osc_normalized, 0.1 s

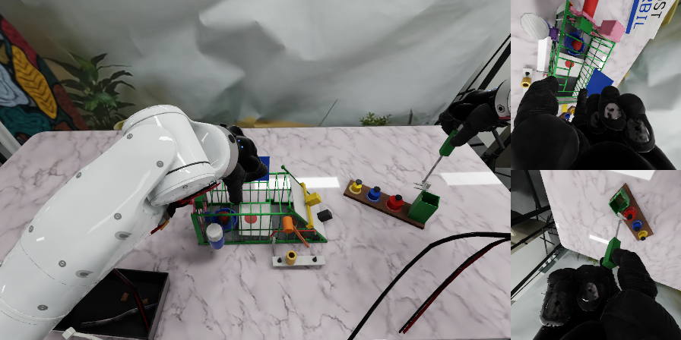R 601 -425 259, 5 17 -98, -95 32 1, 16, tips 3 -134 193, -3 -166 192, 4 -124 128, 12 -119 122, 28 -129 114. L 499 30 209, -7 5 -100, 94 -34 -9, 43, tips -34 130 188, -33 180 187, -11 135 117, 3 131 110, 8 131 91. Camera 160 -9 615, 69 1 -73, 2 -100 1

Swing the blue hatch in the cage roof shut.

[-0.036, -0.034, 0.006, -0.001, 0.000, -0.085, 1.00, 0.000, 0.000, 0.000, 0.000, 0.000, 0.000, 0.000, 0.000, 0.000, 0.000, 0.000, 0.000, 0.000, 0.000, 0.000, 0.121, 0.013, 0.037, -0.100, 0.021, 0.116, 0.00, 0.000, 0.000, 0.000, 0.000, 0.000, 0.000, 0.000, 0.000, 0.000, 0.000, 0.000, 0.000, 0.000, 0.000, 0.000]
